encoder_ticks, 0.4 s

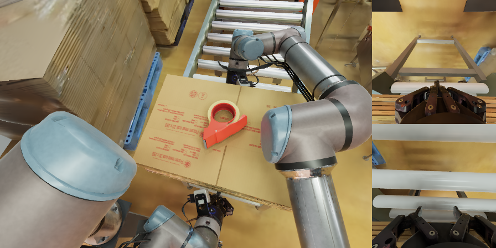R joints 114 -20 36 -70 -75 -160, 564 65 800, -64 1 -77, -2 -100 0, 87. L joints -19 -63 146 -157 -49 -114, 200 36 796, 69 -1 -72, 1 100 -1, 0. Camera 70 -5 1616, 41 26 -87, 29 -95 -15
3340,1823,2456,1257,1191,231,87,1831,1336,3709,261,1489,748,0

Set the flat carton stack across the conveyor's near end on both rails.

3342,1834,2457,1250,1192,230,87,1831,1368,3707,232,1492,746,0
